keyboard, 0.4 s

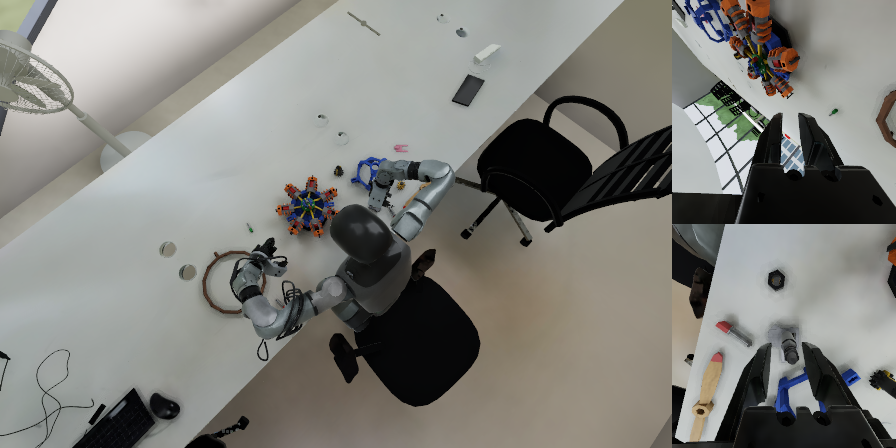R 144 1175 465, -11 96 -24, -93 -1 37, 33. L -224 1084 283, 18 65 74, -62 66 -43, 17. Camera 1235, -1 95 30, 100 1 0

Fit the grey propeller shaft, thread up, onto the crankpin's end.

R> f8 s1 x1
